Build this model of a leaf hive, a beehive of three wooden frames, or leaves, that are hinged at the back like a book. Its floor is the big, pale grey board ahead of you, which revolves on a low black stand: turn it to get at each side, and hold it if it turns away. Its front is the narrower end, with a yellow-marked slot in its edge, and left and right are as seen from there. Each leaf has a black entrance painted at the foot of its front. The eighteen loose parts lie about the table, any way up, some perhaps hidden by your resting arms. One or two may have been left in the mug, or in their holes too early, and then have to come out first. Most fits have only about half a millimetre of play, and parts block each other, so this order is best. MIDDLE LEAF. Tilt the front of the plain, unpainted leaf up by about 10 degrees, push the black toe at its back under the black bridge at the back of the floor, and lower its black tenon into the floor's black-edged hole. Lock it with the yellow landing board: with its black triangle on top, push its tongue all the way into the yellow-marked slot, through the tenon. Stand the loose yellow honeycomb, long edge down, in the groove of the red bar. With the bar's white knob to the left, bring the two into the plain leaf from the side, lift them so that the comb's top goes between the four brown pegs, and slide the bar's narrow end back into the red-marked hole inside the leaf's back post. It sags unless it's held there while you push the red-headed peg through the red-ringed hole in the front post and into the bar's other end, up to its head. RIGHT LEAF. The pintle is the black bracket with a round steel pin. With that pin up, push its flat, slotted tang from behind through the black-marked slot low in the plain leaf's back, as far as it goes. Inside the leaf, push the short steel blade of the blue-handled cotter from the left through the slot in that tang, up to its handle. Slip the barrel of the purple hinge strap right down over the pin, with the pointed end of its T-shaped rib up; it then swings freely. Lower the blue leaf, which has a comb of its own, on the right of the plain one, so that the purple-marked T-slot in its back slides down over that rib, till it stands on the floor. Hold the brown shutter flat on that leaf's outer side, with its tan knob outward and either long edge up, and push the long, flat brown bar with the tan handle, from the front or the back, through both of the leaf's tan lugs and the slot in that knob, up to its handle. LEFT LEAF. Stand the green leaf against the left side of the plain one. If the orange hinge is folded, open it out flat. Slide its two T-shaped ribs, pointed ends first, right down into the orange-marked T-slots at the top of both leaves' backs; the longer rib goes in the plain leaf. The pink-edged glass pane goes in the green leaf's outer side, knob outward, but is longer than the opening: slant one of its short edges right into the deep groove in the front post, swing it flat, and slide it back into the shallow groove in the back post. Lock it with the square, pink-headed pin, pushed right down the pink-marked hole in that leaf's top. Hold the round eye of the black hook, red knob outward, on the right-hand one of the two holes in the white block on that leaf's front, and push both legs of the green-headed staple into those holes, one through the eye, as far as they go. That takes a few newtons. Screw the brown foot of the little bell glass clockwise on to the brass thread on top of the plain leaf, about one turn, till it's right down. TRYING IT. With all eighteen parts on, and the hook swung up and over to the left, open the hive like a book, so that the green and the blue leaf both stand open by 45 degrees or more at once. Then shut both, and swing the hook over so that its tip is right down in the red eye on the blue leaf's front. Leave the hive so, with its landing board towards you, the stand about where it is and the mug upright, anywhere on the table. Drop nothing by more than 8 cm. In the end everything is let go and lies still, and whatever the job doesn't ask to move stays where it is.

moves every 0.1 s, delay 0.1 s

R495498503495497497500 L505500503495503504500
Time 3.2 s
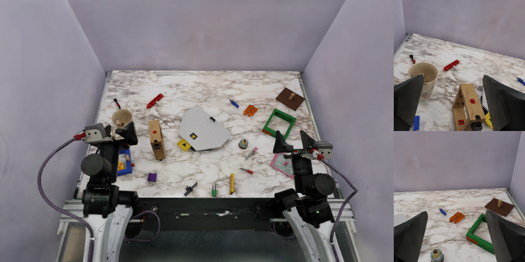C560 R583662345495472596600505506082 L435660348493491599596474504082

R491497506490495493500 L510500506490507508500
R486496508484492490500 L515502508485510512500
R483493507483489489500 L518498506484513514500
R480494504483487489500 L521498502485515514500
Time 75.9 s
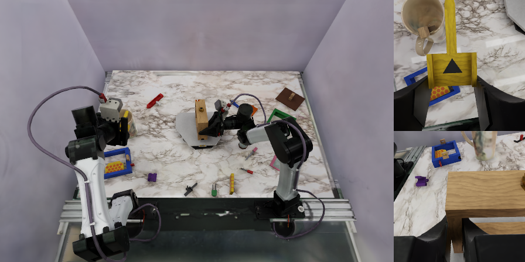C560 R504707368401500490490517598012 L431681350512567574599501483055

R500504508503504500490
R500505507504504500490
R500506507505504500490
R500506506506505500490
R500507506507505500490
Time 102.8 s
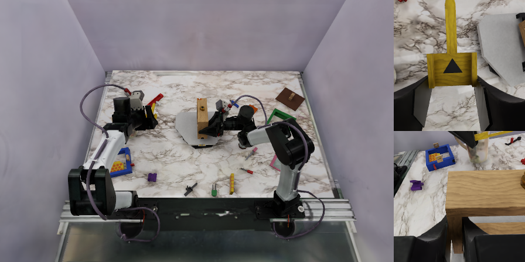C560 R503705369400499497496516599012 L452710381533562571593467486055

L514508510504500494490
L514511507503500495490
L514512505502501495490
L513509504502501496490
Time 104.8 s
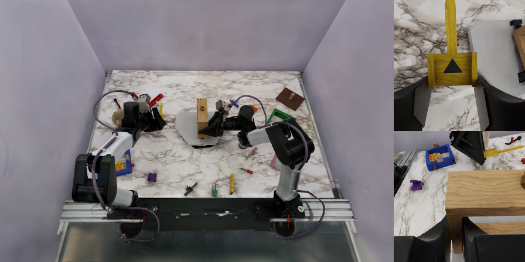C560 R503706368400499497496516599012 L459716384537557573590460485055

hold
R499501500
R498503500
R497504500
R497505500
R498502501
hold
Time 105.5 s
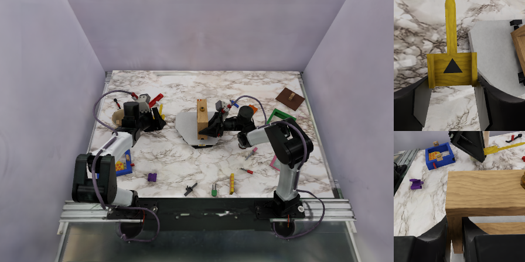C560 R503707369400499497496517598012 L459716385537557573590460485055

hold
hold
hold
hold
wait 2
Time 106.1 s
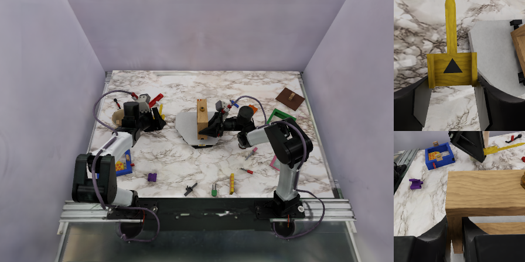C560 R503707369400499497496516599012 L459716385537557573590460485055

hold
R498499501
R497499502
R497500504
R497500506501500500490
R497500508
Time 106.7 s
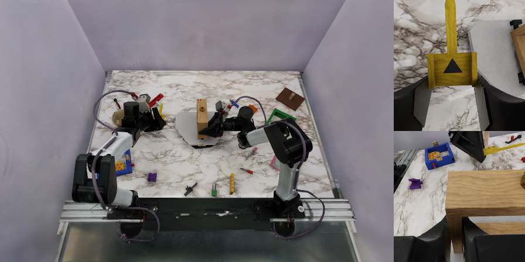C560 R503707369400499496496515599012 L459716384537557573590460485055

R497499509
R498499508
R499499506
R499498505
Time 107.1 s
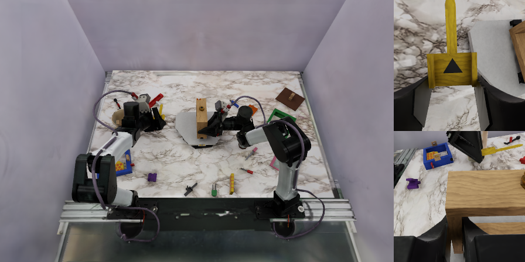C560 R503708370400498496496514599012 L459716384537557573590460485055

R499498505
R499498505
R499498505
R499498504
R500499503
R500499501
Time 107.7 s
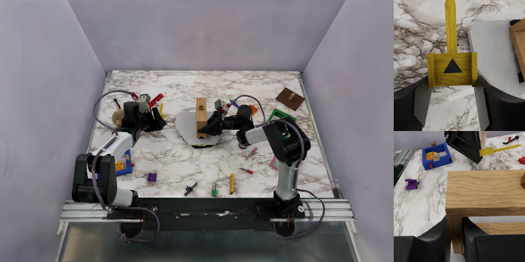C560 R502707371400499497497515599012 L459716384537557573590460485055

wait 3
R501500500
R502500500
R502500500501500500490
R502500499
R502501498502500500490
R502502497
R502503497503500500490
R502504497504500500490
R502505496505500500490
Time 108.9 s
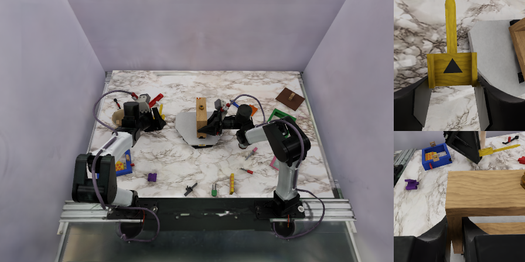C560 R502707371400499497497515599012 L459716384537557573590460485055

R502506496505500500490
R502506495505500501490
R502506495506500501490
R502507494506500501490
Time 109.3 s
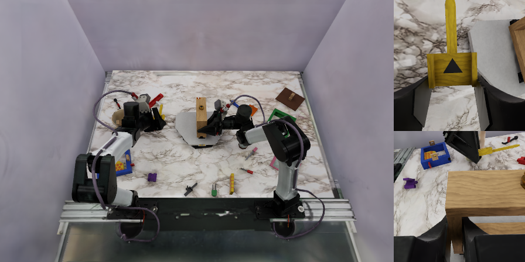C560 R502708371400499497497513599012 L459717384537557573590460485055

R503508493507500501490
R503510493508500500490
R503510493508500500490
R502511494508500500490
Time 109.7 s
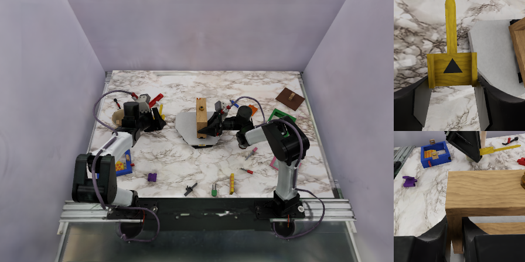C560 R503709371400499496496510599012 L459717384537557573590460485055

R502511494508501501490
R502512494509501501490
R502513494509501501490
R501513495509501500490
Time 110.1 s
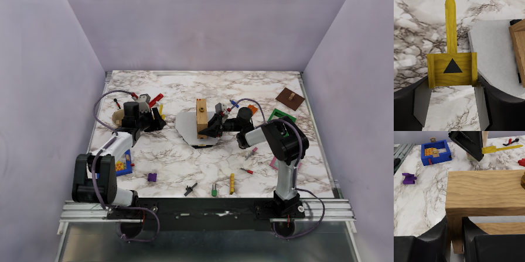C560 R503710370400498495495507600012 L459717384537557573590460485055

R501513495509502500490
R500511496508502500490
R500510497506502500490
R500508498505502500490
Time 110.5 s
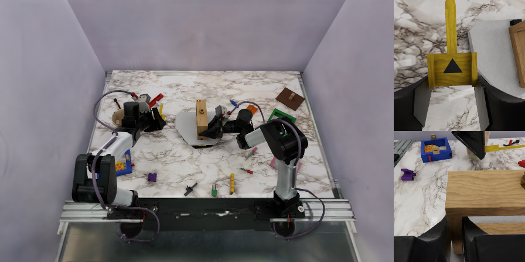C560 R503712369400498494494503600012 L459717384537557573590460485055

R500508498504502500490
R500507499504502500490
R500507499504503500490
R500507498504502500490
R500507498504502500490
R500505499503502500490
R500502501501501500490
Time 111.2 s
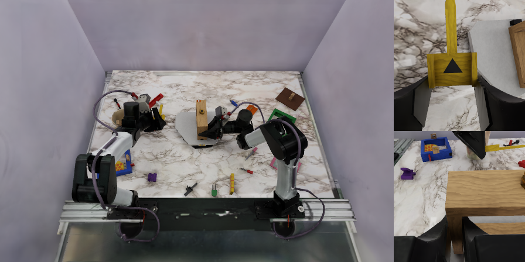C560 R503712368400498494494501600012 L459717384537557573590460485055

R500500501499501500517
R500500501499501500517
R500500501499501500515
hold
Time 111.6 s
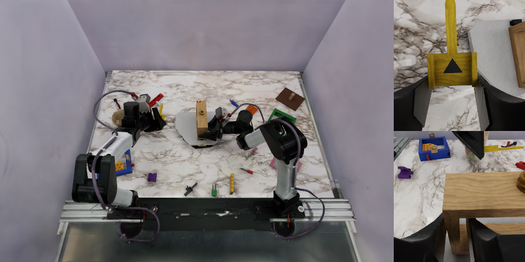C560 R503712369400498496496498600028 L459717384537557573590460485055

R500502498496499499500
R500502498496499499500
R500502498496499499500
R503502498496499499500 L511500490498500499490
R506502498496499499500 L523500480495500499490
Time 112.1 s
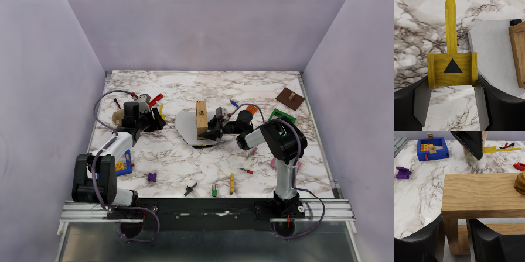C560 R503712369400498496496498600028 L459717384538557573590460485055

R509502498497499499500 L531499472494500499490
R510502498497499499500 L530499466493498500490
R512502498497499499500 L523501464493495501490
R512503497497499499500 L519504463492493502490
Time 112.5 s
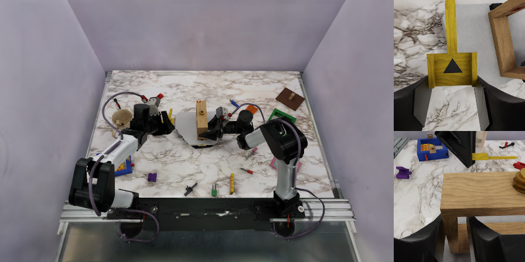C560 R504712370400498496496498600028 L472715376543559568588457481055

R513503495497499499500 L516507461492492502490
R515503495497499499500 L513508459492492503490
R516502495 L510508460493492503490
R515500495 L507508460493491504490
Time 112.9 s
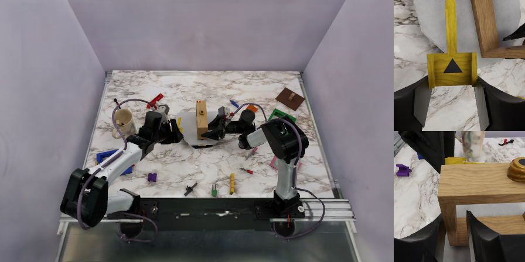C560 R507713370400499497497500600028 L482715363544564563588455484055

R514498495 L505509459494491504490
R513497495 L503511459494491505490
R513497494 L500512458495490506490
R513496495 L497512459496489507490
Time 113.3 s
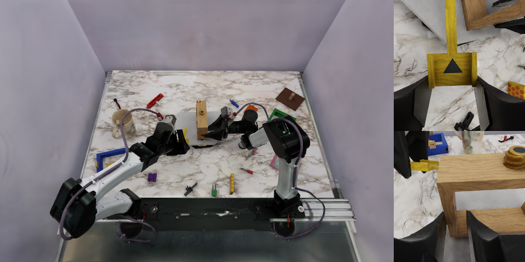C560 R510714371400499497497501600028 L489715349544567560588456486055

R513496495 L494513461497489507490
R512494496 L492513461498488509490
R512493498500500500500 L490513463500487511490
R510492499 L488512475501488510490
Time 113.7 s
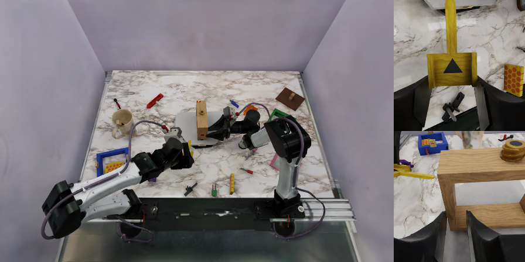C560 R512714371400499496496502600028 L493717334541571557590459487055

R510491501 L495511488504486514490
R511489502500502500500 L503509500507485518490
R512488505500503500500 L516512509509485521490
R513486507499504499500 L527512514510488520490
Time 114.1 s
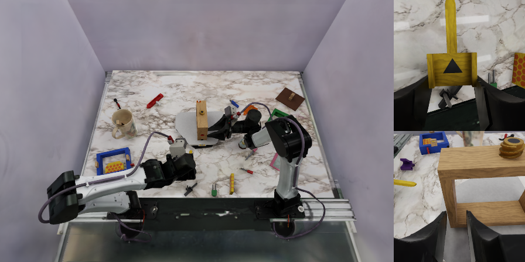C560 R514714371400499496496502600028 L498722326527577558596473491055

R513486507499504499500 L519511521510488516490
R516483512499506499500 L517510523511489514490
R521480517499508499500 L518513523511491513490
R528474523498512498500 L515515520510493513490
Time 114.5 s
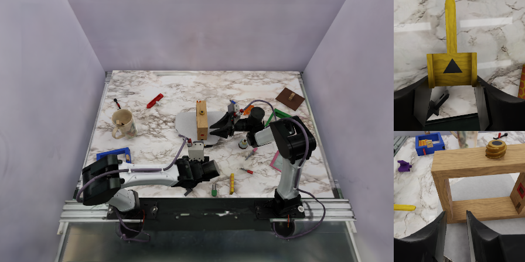C560 R517712374400500501501504600028 L507728330512578561599488497055

R532468528497515497500 L510514517509495512490
R528467526498514497500 L503507515509495509490
R528465523496515497500 L499498517509496506490
R528468520494517496500 L495494519508497504490
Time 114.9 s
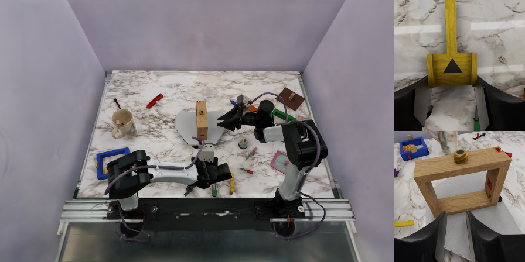C560 R526703382401502515515506599028 L512735331505578563600495498055

R525474516493516496500 L492493519508497504490
R525470513493518495500 L492492523508497504490
R525468511492520495500 L493492525508498504490
R527468505490523494500 L492492524508497504490
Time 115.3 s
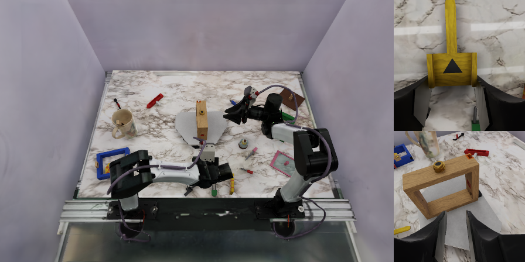C560 R533696387405508531532512594028 L512735332504577563600495499055

R528467501490524493500 L493493521507498504490
R528471494489525491500 L494493517507498504490
R529477490488525490500 L494493515507498504490
R532484484487525489500 L494493515507498504490
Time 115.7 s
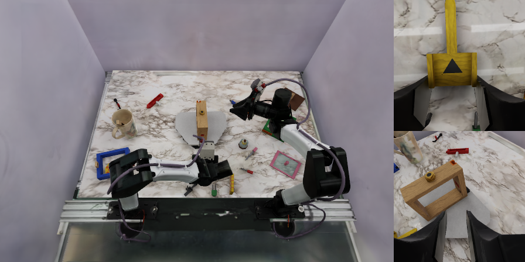C560 R540685386416517551553515583028 L512735334504577563600496499055

R534489479487525489500 L494493515507498504490
R538493474487525488500 L494494514506498503490
R541495471488524487500 L494496510505498503490
R532497479491518489500 L495498506503499502490
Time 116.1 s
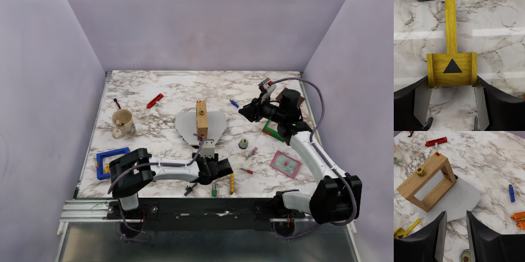C560 R549681380432531566573517567028 L511733337502574567600497500055

R534499478492516489500 L497499502
R536502476491515489500
R534502476492514490500
R538496474494514490500
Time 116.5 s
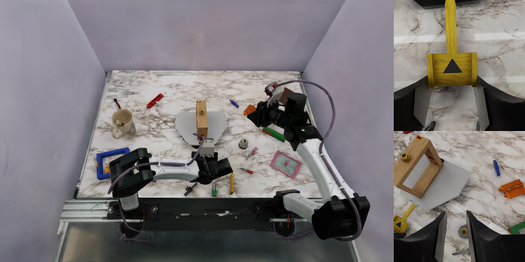C560 R558682374446544572583514554028 L510733338501573568600498500055

R539495473495513489500
R540497473494513489500
R541499471493513489500
R541500469492512489500
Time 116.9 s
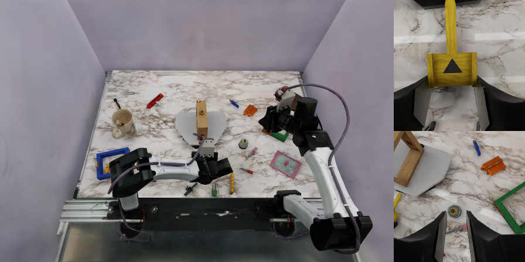C560 R569681367461552576591508541028 L510733338501573568600498500055

R540500470492511490500
R530499476494507492500
R524499478494505494500
R520499481495504495500
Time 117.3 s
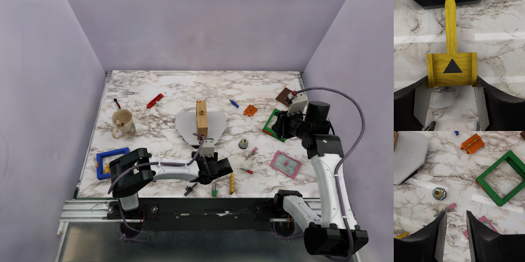C560 R580682360473560575595504531028 L510733338501573568600498500055

R520498482496504496500
R517496484497503496500
R512495486498502497500
R509494489
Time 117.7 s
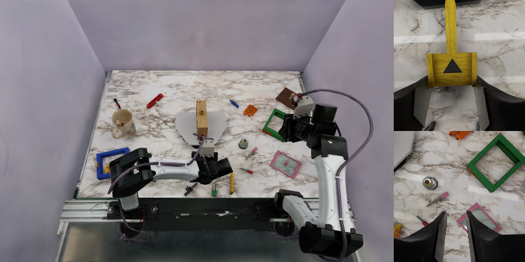C560 R586682356480566573597502525028 L510733338501573568600498500055

R508494490499500498500
R507494491
R505493491500500499500
R504494492
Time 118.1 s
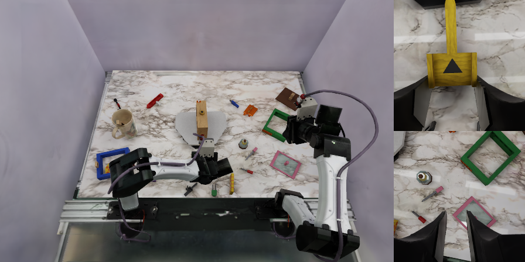C560 R589683354483568572597500523028 L510733338501573568600499500055

R502494493
R499493495
R497492497502497500500
R495491498502497501500
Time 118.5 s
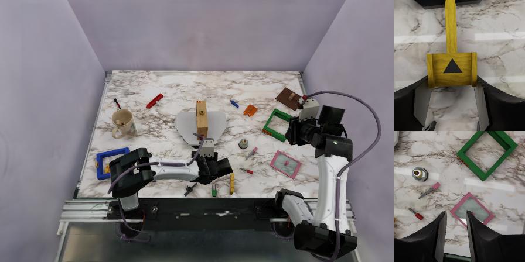C560 R591683353485569571598500521028 L510733338501573568600499500055

R495491498503497501500
R496492499502498501500
R496494499502498501500
R497496499
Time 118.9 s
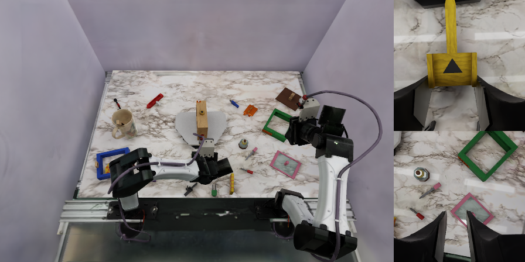C560 R590682353484568571597500523028 L510733338501573568600499500055

R498498499
hold
hold
hold
